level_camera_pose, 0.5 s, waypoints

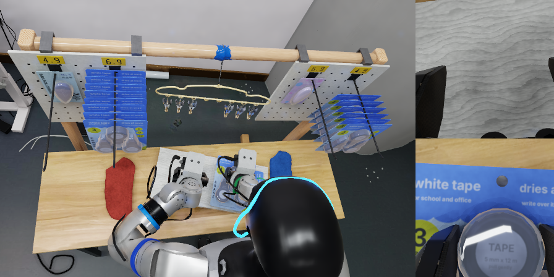R 257 866 299, 8 79 60, 99 -2 -10, 47. L 111 855 283, 11 77 63, 99 -1 -17, 64. Camera 939, 17 89 42, 98 -19 0
R564717325508579560599498490047 L528714321511577563599499483064

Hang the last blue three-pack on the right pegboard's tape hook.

R564716326508578562599498490028
